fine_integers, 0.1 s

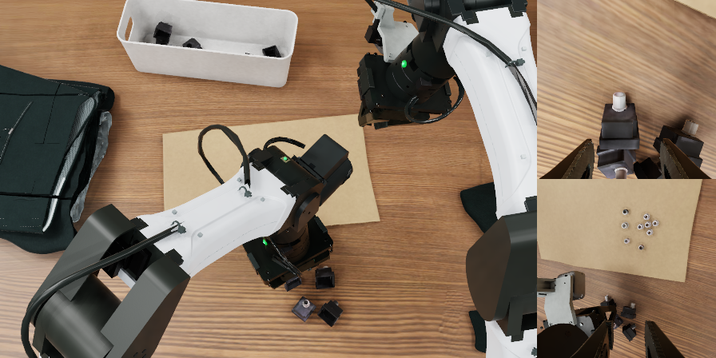R 410 -117 214, 1 34 -94, 12 -93 -34, 22. L 266 -22 42, -12 -10 -99, 50 -87 3, 41. Camera 6 -7 910, 42 2 -91, 1 -100 -2
41008,-11674,21411,-27885,-1702,-464,2222,26642,-2183,4154,29641,7842,-2244,4084

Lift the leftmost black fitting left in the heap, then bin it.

41010,-11671,21412,-27883,-1714,-463,2328,26280,-1905,2496,29974,7847,-2691,4130
